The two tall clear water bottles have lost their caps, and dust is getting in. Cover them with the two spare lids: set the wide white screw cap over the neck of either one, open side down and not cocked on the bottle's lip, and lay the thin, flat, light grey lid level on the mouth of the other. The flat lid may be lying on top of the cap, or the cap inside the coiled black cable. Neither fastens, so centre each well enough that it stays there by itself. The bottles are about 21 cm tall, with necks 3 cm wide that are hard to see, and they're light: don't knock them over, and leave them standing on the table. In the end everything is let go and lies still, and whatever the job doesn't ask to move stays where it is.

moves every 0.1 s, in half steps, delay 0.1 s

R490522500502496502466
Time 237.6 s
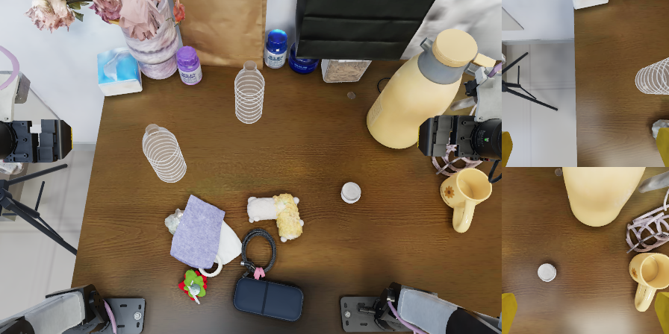C568 R590640318502588547600499498095 L411639315499588548600501500095

R482544499506492501466
R465576495511486502482
R451586500519478503500
R442596507527474504500
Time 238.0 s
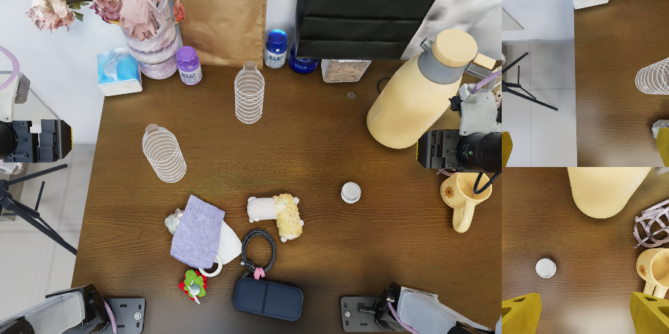C568 R587651315500589545600499501060 L411639315499588548600501500095

R440598518531472505500
R437600524533470507500
R436596528535470507500
R434596529538470508500
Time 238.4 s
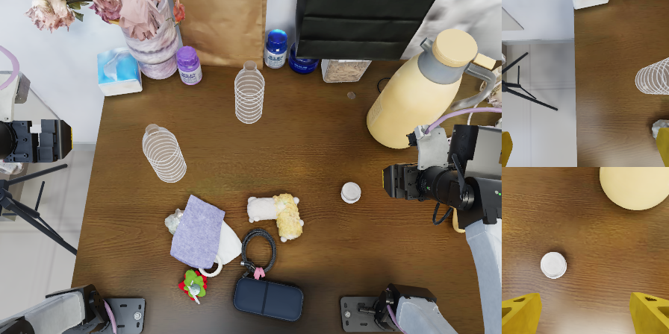C568 R578673312492586550599501513060 L411639315499588548600501500095

R434594529538468508500
R438580530538472508500
R442568531536474509500
R453540534533478507500
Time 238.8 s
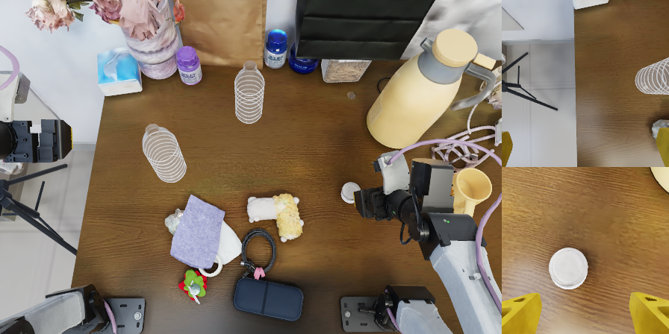C568 R569694311483581555596502527060 L411639315499588548600501500095

R461524533532482507500
R472500531525488506500
R479490524519490505500
R487484518513494504500
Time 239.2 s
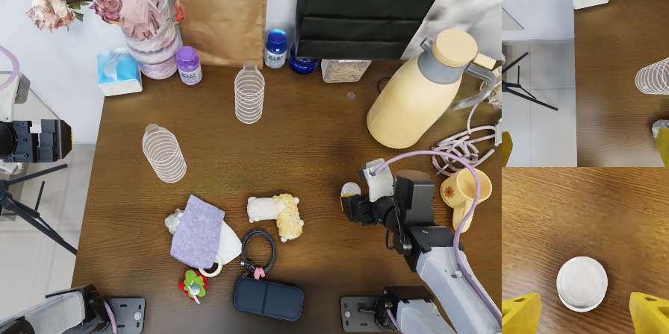C568 R565700313478575562594501533060 L411639315499588548600501500095

R487490510509494503500
R488494504505494503500
R488496502505494503500
R488498502503494504500
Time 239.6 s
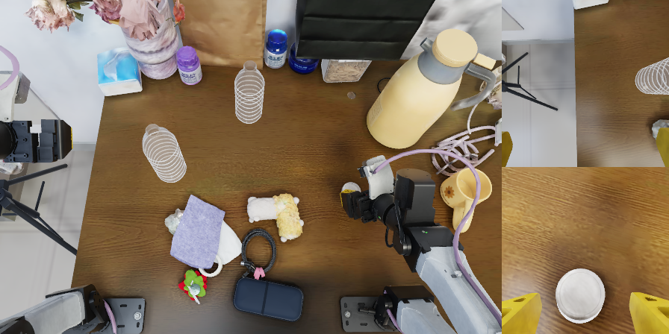C568 R565699315477573564594500533060 L411639315499588548600501500095

R488498502503494504500
R490498500503494504500
R490498500503494504500
R490498500502494502500
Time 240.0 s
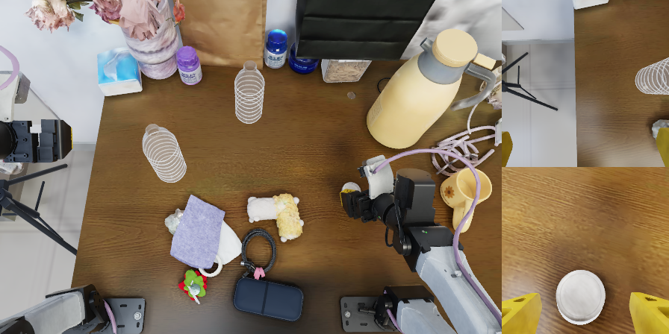C568 R565699315477573565594500534060 L411639315499588548600501500095

R490498500
R490498500
R490500500
R492498499
R492498499
R492500499
R492500499
R492500499
R492500499
R492498499
R492500499
R492498499
R494500499
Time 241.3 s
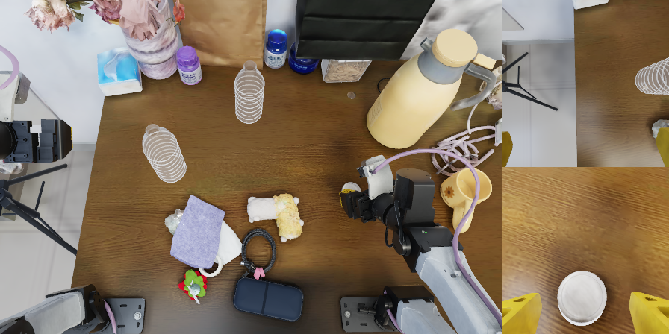C568 R564699315476572565594500535060 L411639315499588548600501500095

R494500499
R493512505
R491522509
R491522509
R491518509
R494510511
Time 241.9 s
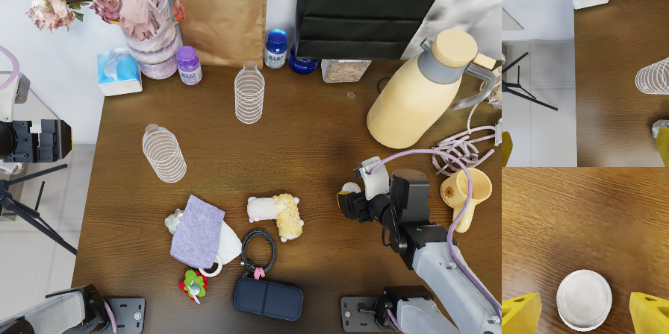C568 R564703316476573563593500536060 L411639315499588548600501500095

R493514509
R495514507
R495512507
R497510507
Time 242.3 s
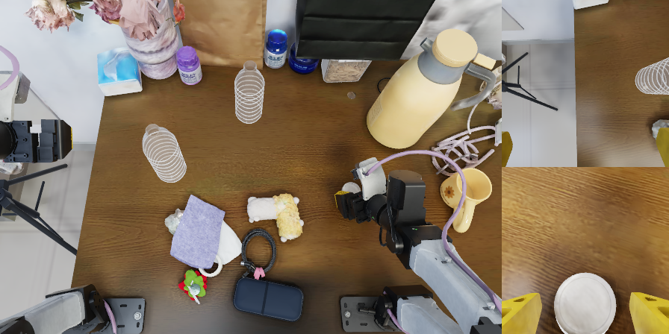C568 R563705316475573564593500536060 L411639315499588548600501500095

R497508505
R499508504
R498506502
R498504502
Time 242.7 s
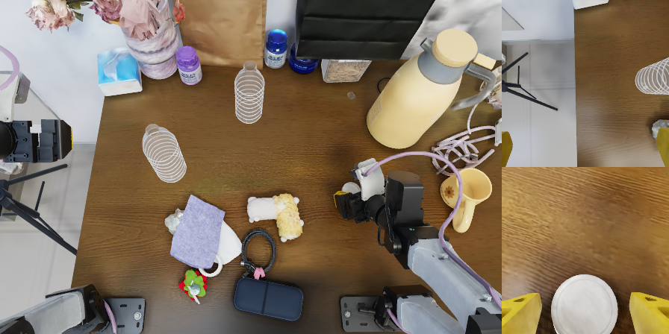C568 R563707317475572564593500536060 L411639315499588548600501500095

hold
hold
hold
hold
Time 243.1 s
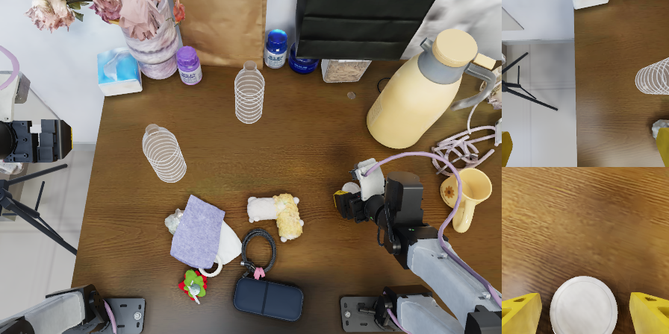C568 R563707317475572565593499536060 L411639315499588548600501500095

hold
hold
hold
R498502498498502502495
R498502498498500502495
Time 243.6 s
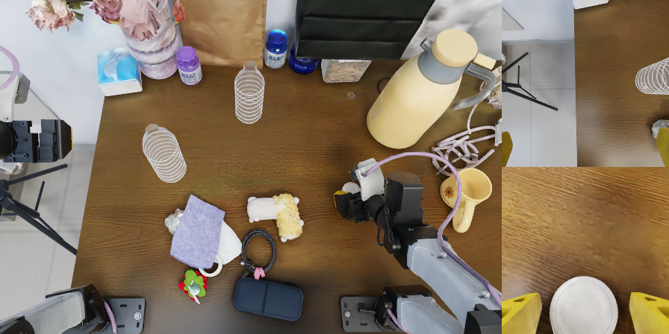C568 R563707317475572565593500536059 L411639315499588548600501500095

R500502500500500502494
R500500500500500500494
R500500500500500500494
R500498500500500500494
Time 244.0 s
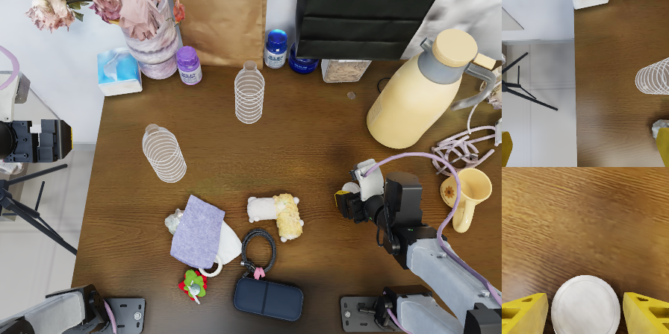C568 R563708317475572565593500536050 L411639315499588548600501500095

R500498500500500500494
R500498500500500500494
R500498500500500500494
R500498500500500500494
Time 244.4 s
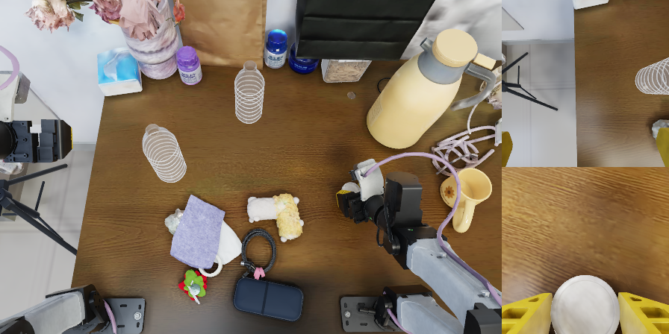C568 R563708317475572565593500536044 L411639315499588548600501500095

R500498500500500500495
R500498500500500500495
R500498500500500500507
hold
hold
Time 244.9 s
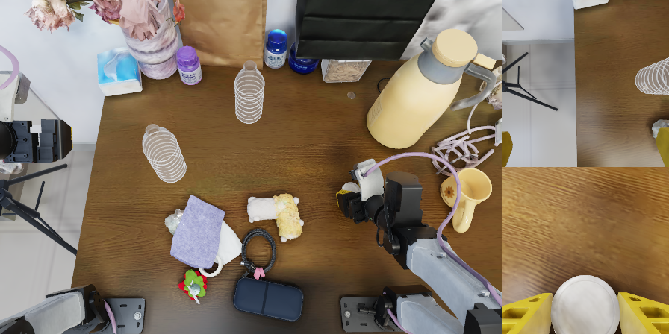C568 R563708317475572565593500536043 L411639315499588548600501500095

hold
R500474502
R498450502
R477418522
R455402537
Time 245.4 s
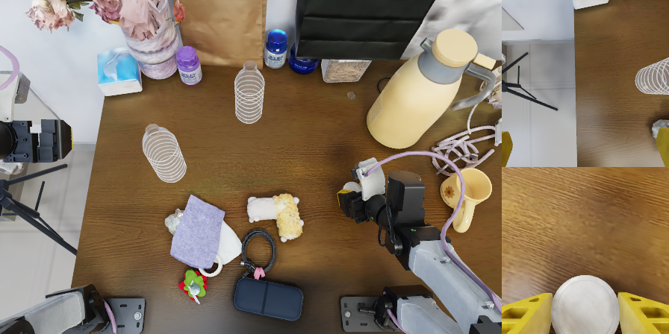C568 R562703317474571565593500537043 L411639315499588548600501500095

R431412551
R426428558491508497500
R423442565489512498500
R424440569491514497500
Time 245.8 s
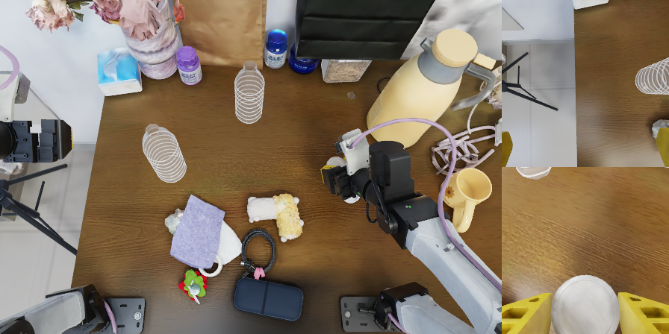C568 R548687326469570565591501542043 L411639315499588548600501500095

R425432575495516497500
R423428577497514496500
R423430577497514494500
R423434577497512494500
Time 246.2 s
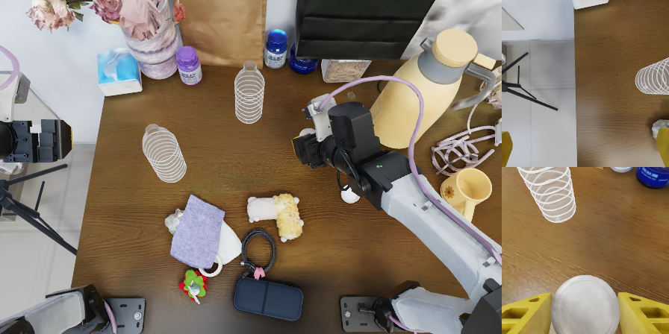C568 R531674338469570564591502541043 L411639315499588548600501500095

R423436575497512494500
R422438573497512492500
R429446566495510493500
R439454560495510493500
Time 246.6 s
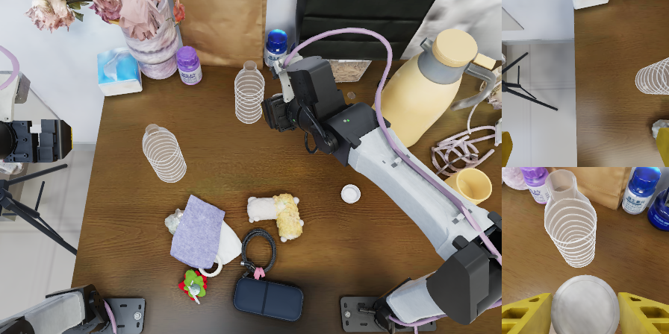C568 R517662350470570565592502540043 L411639315499588548600501500095

R461476545493510491500
R475490532493510491500
R495506517492508489500
R506514509494506491500
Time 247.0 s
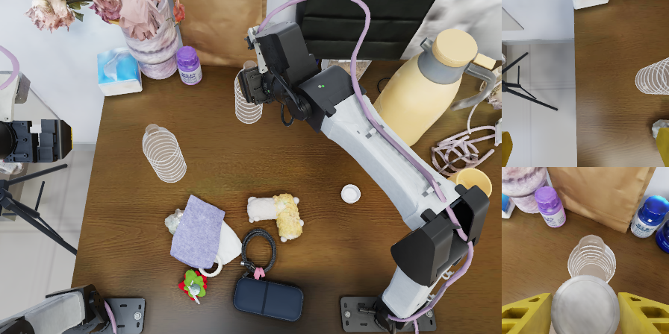C568 R505653358470570565592503539043 L411639315499588548600501500095

R511516506497506492500
R509512509499506494500
R508510511501506494500
R508510511501506494500
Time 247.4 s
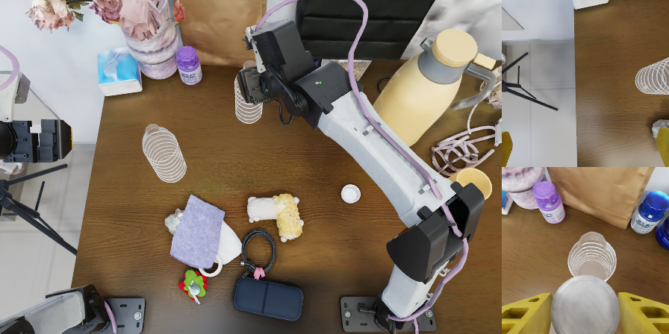C568 R505654358472572564592502539044 L411639315499588548600501500095

R506510511501506496500
R506508511501504496500
R504508512501504496500
R506508511501504496500
R506508511501504496500
R506508511501504496500
R506508511501504496500
R504508512501504496500
R504508510
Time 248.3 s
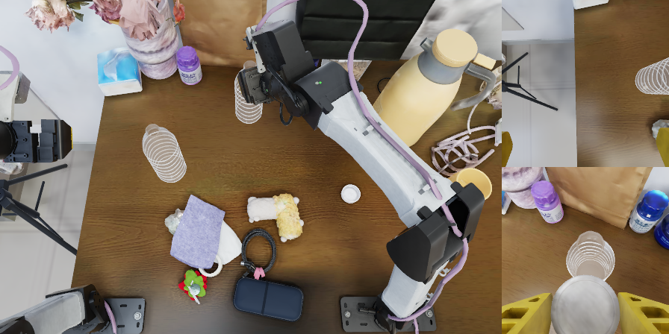C568 R506654358473572564593502538044 L411639315499588548600501500095

R504508510
R501504508
R501504508
R501504508
R501504508
R501504508
R501504508
R501502506
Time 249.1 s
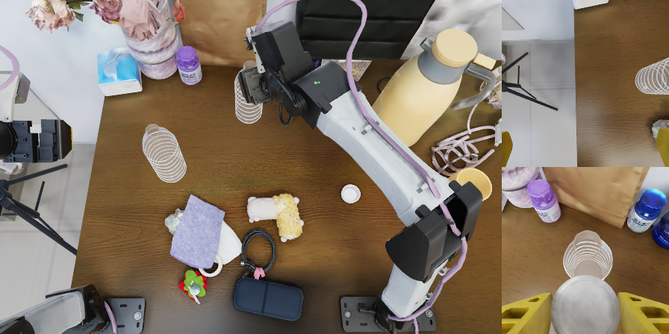C568 R506655359474572564593500537044 L411639315499588548600501500095

R501498506
R501494504
R501492504
R500494502
R500494502
R495494517
R489494532
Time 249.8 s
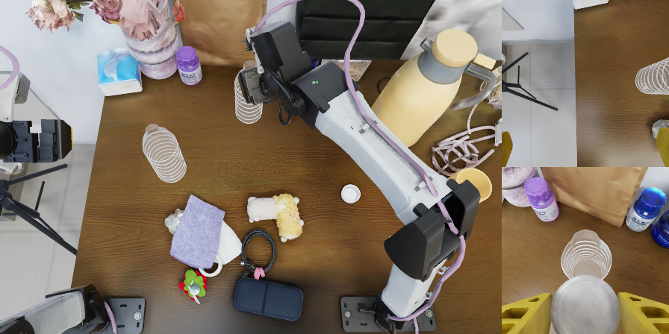C568 R506656359475573564593500537044 L411639315499588548600501500095

R483496549
R485504547
R492508538
R499512531
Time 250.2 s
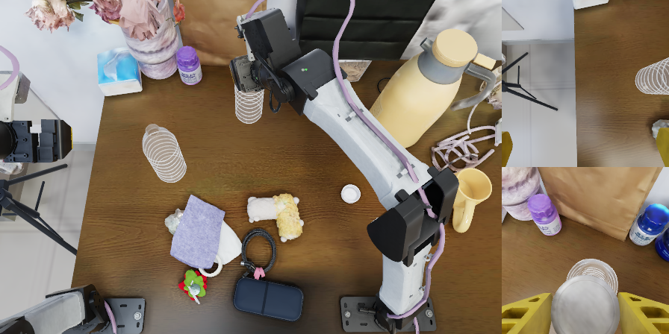C568 R502655366474571565593500536044 L411639315499588548600501500095

R502510524
R499510518
R500510514
R500514510
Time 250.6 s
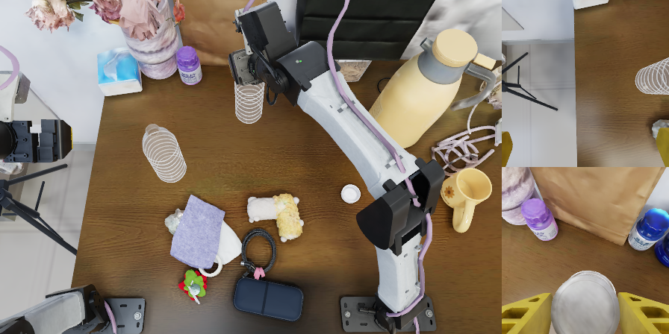C568 R501656370475571565593500535044 L411639315499588548600501500095

R501516508
R501516506
R501516504
R501520504
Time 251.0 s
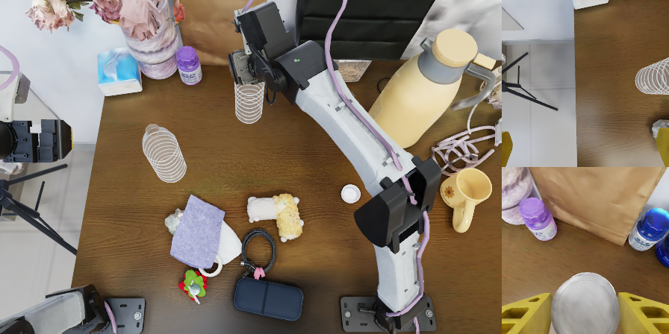C568 R501658371476572565593500536044 L411639315499588548600501500095

R501520504
R501514504
R501506504
R501506504
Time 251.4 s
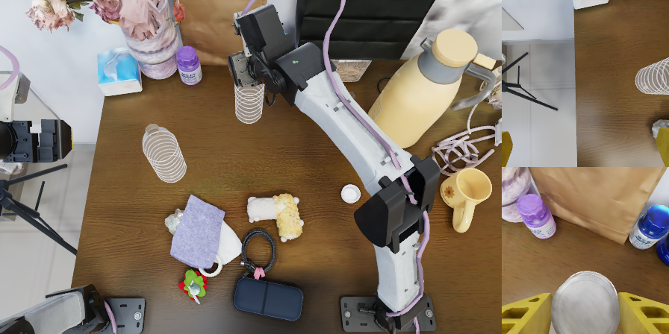C568 R501659371476572565593499536044 L411639315499588548600501500095

R501508504
R503506504
R502506502
R503508504
R503508504
R503506504
R502506502
R502506502
R502508502
R500508502
R500506502
R500504502
R500504502
R500504502
R500504502
R502504502
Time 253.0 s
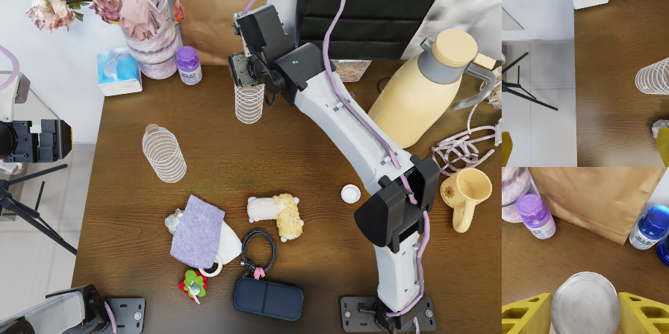C568 R501660371476572565593499536044 L411639315499588548600501500095

hold
hold
hold
hold
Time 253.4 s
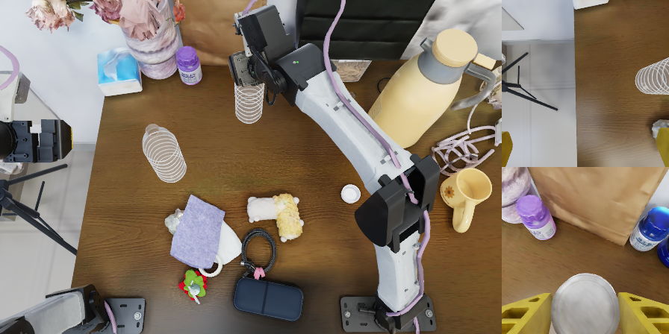C568 R501660372475572565593500536044 L411639315499588548600501500095

hold
R503500495
R503500495
R503500495
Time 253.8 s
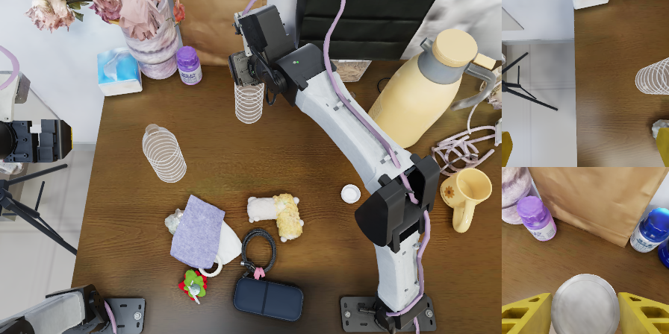C568 R501660372475572565593500537044 L411639315499588548600501500095

R503500495498500498525
R503500495498500498525
R501500496498500498514
hold
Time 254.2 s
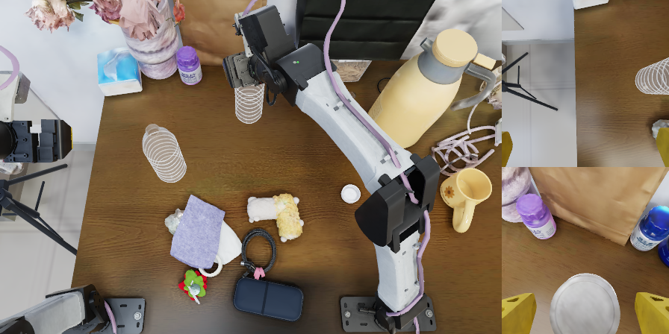C568 R501660372475572564593500537068 L411639315499588548600501500095

hold
R500494500
R500494500
R500494500
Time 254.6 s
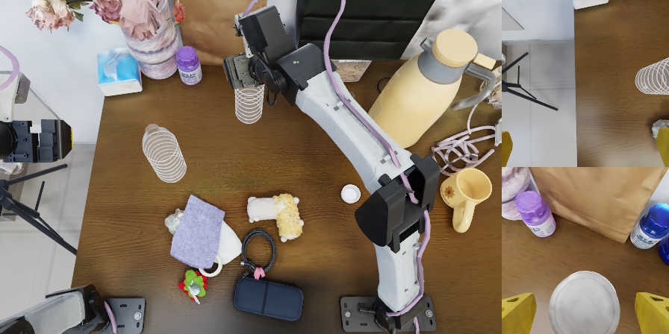C568 R501661371475573564593500537068 L411639315499588548600501500095

R498492502
R498492502
R498492502
R498492502
R498492502
R498492502
R498492502
R498492502
R498492502
R498492502
R498492502
R498492502
R498494502
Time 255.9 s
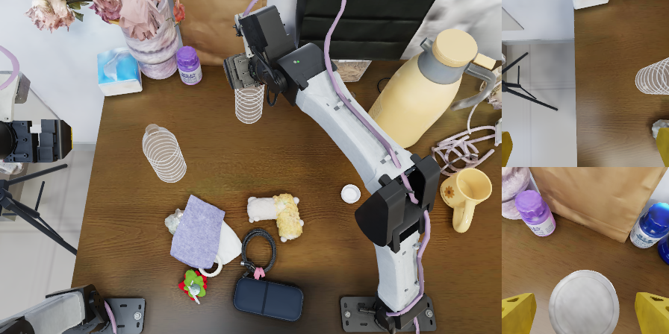C568 R501661371475573564593499537068 L411639315499588548600501500095

R498496502
R498496502
hold
hold
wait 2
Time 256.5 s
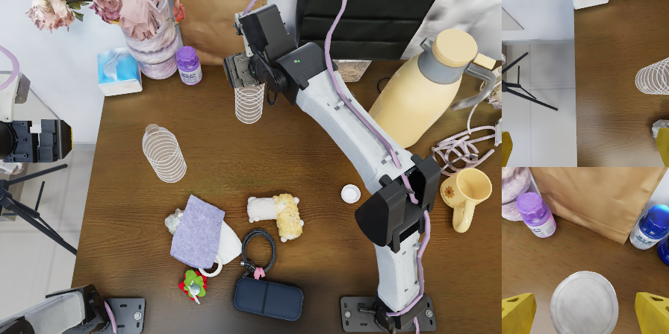C568 R501660371475573564593500537068 L411639315499588548600501500095

hold
R498504500
R500504500
R498506500
R501496494
R504488487
R513474468496500499500
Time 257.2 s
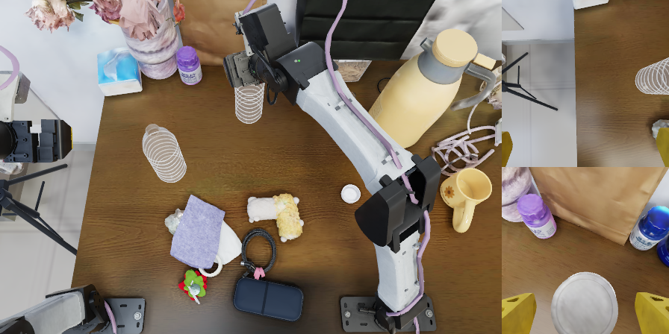C568 R501659371475572564593500537068 L411639315499588548600501500095

R522460448494500499500
R546472418485500496500
R564486395481502495500
R580522376472502490500
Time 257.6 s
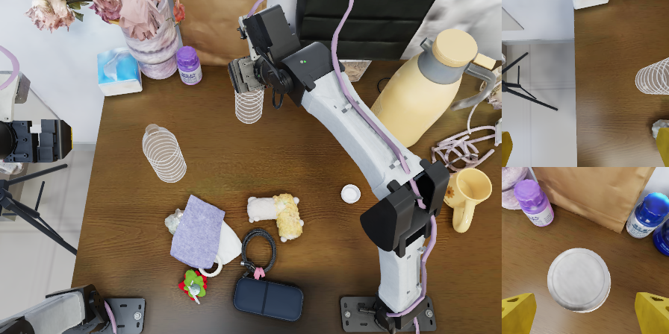C568 R505659365477577560593498537068 L411639315499588548600501500095

R581548374466502489500
R586570379462502488495
R591578386460502488495
R601582395462502488494
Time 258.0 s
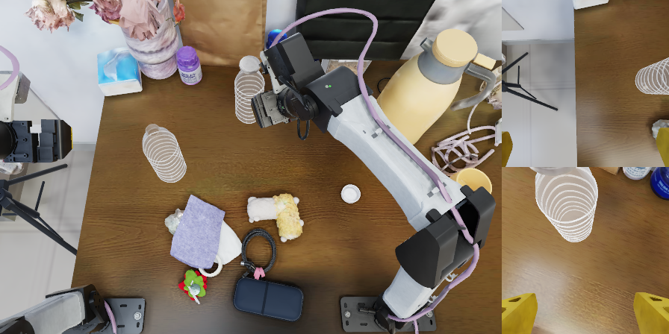C568 R518666346483587546593498537065 L411639315499588548600501500095

R601580399462500488494
R602580401464498488494
R600582403462498488494
R602586405462496488494
